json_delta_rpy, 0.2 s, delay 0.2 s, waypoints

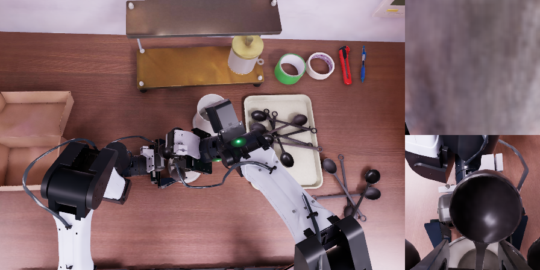R 310 29 142, -3 76 -65, 100 0 -4, 41. L 314 17 51, 8 -100 -4, -100 -8 0, 84. Camera 150 2 864, 29 -5 -96, -1 -100 5

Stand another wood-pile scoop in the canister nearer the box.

{"right": {"position": {"x": 2.6, "y": -52.4, "z": 45.4}, "rotation": {"roll": 1.2, "pitch": -2.3, "yaw": -0.1}, "grip": 0.45}, "left": {"position": {"x": 0.2, "y": 0.6, "z": 0.5}, "rotation": {"roll": -0.1, "pitch": -0.4, "yaw": 0.3}, "grip": 0.75}}
